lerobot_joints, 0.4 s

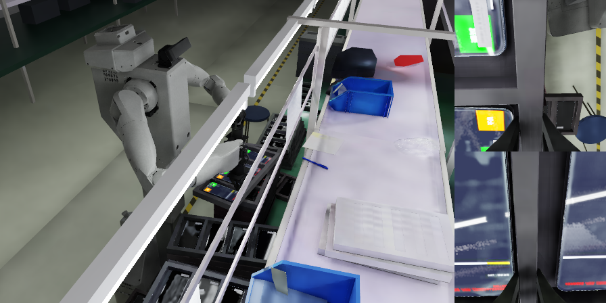R joints -66 -45 90 113 24 9 82, 449 -70 415, 0 -1 -100, 18 98 -1, 15. L joints 9 59 -35 -131 -38 41 93, 335 218 409, -1 -5 -100, -98 17 1, 20. Camera 921 -1433 1603, -30 77 -56, 93 36 0
{"right_j1.pos": -66.1, "right_j2.pos": -44.6, "right_j3.pos": 89.5, "right_j4.pos": 113.3, "right_j5.pos": 23.8, "right_j6.pos": 8.6, "right_j7.pos": 82.0, "right_grip.pos": 16, "left_j1.pos": 9.1, "left_j2.pos": 58.9, "left_j3.pos": -34.9, "left_j4.pos": -131.2, "left_j5.pos": -38.1, "left_j6.pos": 41.0, "left_j7.pos": 92.8, "left_grip.pos": 22}

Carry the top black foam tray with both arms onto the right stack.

{"right_j1.pos": -65.1, "right_j2.pos": -53.2, "right_j3.pos": 89.7, "right_j4.pos": 118.2, "right_j5.pos": 22.8, "right_j6.pos": 1.1, "right_j7.pos": 79.8, "right_grip.pos": 0, "left_j1.pos": 22.8, "left_j2.pos": 53.9, "left_j3.pos": -46.2, "left_j4.pos": -126.1, "left_j5.pos": -37.8, "left_j6.pos": 33.8, "left_j7.pos": 95.3, "left_grip.pos": 0}
